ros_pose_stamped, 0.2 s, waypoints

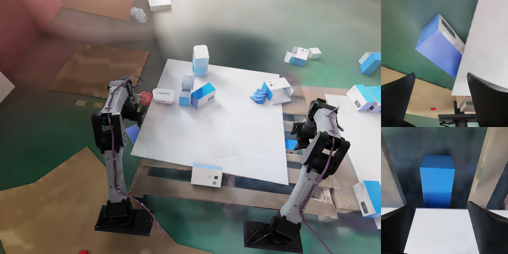R 435 -456 132, -3 -19 -98, -100 2 3, 87. L 434 382 140, 4 -1 -100, -2 -100 1, 87. Camera -121 41 1025, 55 4 -84, 10 -100 2
right_pose: {position: {x: 0.4350, y: -0.4555, z: 0.1316}, orientation: {x: 0.698, y: -0.709, z: 0.058, w: 0.079}}
right_gripper: {position: 0.0870}
left_pose: {position: {x: 0.4344, y: 0.3824, z: 0.1402}, orientation: {x: 1.000, y: -0.011, z: 0.021, w: 0.006}}
left_gripper: {position: 0.0870}

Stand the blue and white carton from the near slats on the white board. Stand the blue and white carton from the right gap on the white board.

right_pose: {position: {x: 0.4405, y: -0.4670, z: 0.1230}, orientation: {x: 0.684, y: -0.721, z: 0.071, w: 0.086}}
left_pose: {position: {x: 0.4418, y: 0.3862, z: 0.1363}, orientation: {x: 1.000, y: -0.015, z: 0.022, w: 0.002}}
